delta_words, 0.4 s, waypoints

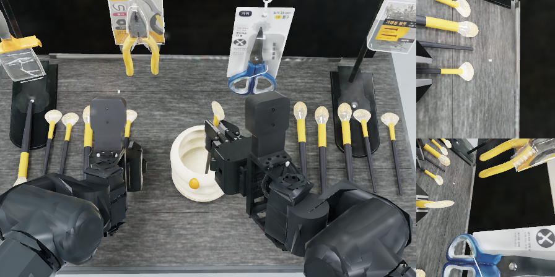R 31 731 399, -40 48 78, 91 18 36, 7. L -121 852 424, 0 71 70, 100 0 1, 20. Camera 875, 2 88 47, 100 -3 0

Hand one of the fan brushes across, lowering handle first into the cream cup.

R down 13 near 1 tipnear 1 open 30 L right 1 down 5 tipaway 0 close 20
